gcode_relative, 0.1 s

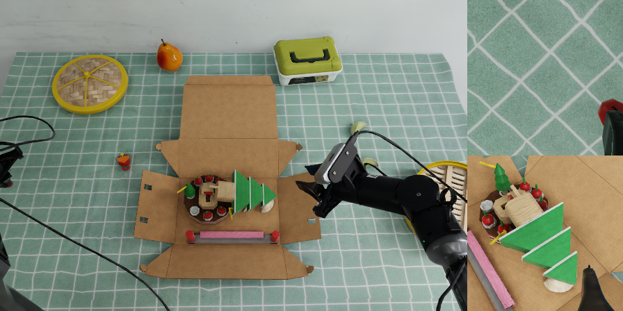R 301 -154 196, 46 64 -62, 81 -59 -1, 35. L 350 536 74, 15 14 -98, 70 -71 1, 3. Camera 0 -3 851, 47 0 -88, 0 -100 0

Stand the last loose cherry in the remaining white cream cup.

T1 G91 G1 X0.0 Y0.0 Z0.0 A0.0 B0.0 C0.0 S35.0
T2 G91 G1 X-0.5 Y-8.7 Z3.1 A-0.1 B0.3 C-0.6 S0.0
